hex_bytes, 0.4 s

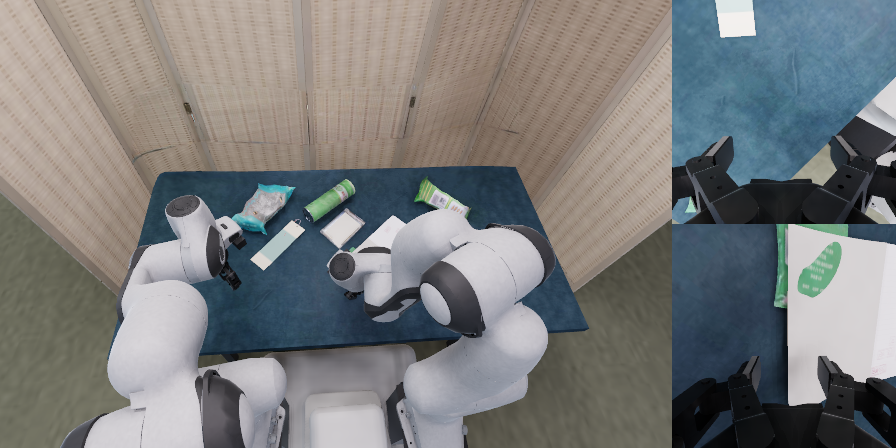R 114 1104 514, 26 92 29, 64 -39 66, 51. L -294 942 459, 4 100 0, 73 -3 -68, 85. Camera 1165, 1 83 56, 100 -2 0

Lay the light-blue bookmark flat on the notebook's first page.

9FD7F370288978FA4B6647F27F58007F38087FF005
